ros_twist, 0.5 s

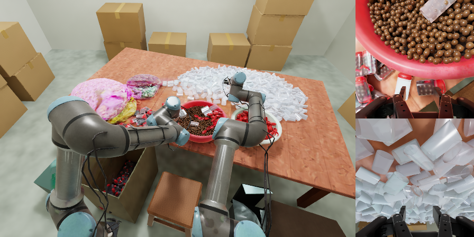R 1064 -436 107, 73 -9 -68, 12 99 0, 54. L 595 13 64, 20 7 -98, -81 -55 -21, 55. Camera -129 -55 952, 69 3 -73, 4 -100 0

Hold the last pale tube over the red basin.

right_twist: {linear: {x: 0.000, y: 0.000, z: 0.000}, angular: {x: 0.00, y: 0.00, z: 0.00}}
right_gripper: {position: 0.055}
left_twist: {linear: {x: 0.035, y: 0.033, z: 0.002}, angular: {x: -0.07, y: 0.19, z: -0.16}}
left_gripper: {position: 0.055}
